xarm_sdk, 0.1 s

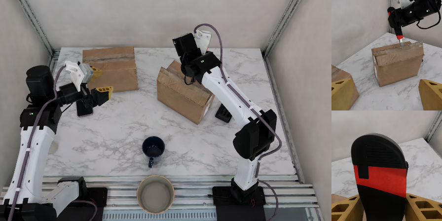R 468 -154 297, 79 -34 -52, -35 -93 7, 39. L 293 177 361, 54 -82 -18, -84 -55 0, 67. Camera -157 6 973, 49 -3 -87, -1 -100 3
right.set_servo_cartesian([468.2, -153.9, 297.4, 172.2, -58.4, -14.1])
right.set_gripper_position(353)
left.set_servo_cartesian([292.8, 177.0, 361.3, 179.8, -79.9, -56.6])
left.set_gripper_position(608)

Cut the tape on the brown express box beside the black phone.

right.set_servo_cartesian([453.3, -143.6, 312.5, 172.5, -57.6, -14.6])
right.set_gripper_position(0)
left.set_servo_cartesian([292.9, 177.1, 361.3, 179.6, -79.9, -56.4])
left.set_gripper_position(604)
